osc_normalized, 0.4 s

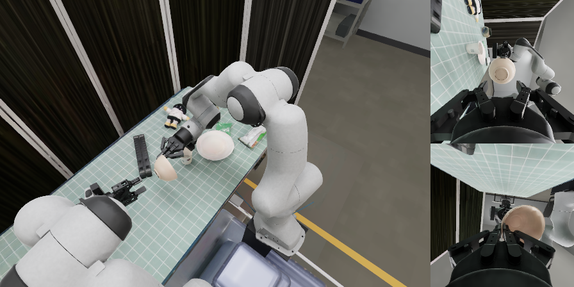R 480 -91 214, -2 100 -8, -99 -3 -13, 4. L 445 44 211, -21 -98 -3, -2 -3 100, 70. Camera -57 167 1049, 40 -45 -80, -75 -67 0

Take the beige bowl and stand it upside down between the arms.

[-0.004, 0.058, 0.008, 0.052, -0.014, -0.005, 1.00, 0.013, -0.027, -0.015, -0.033, 0.045, 0.032, -0.65]
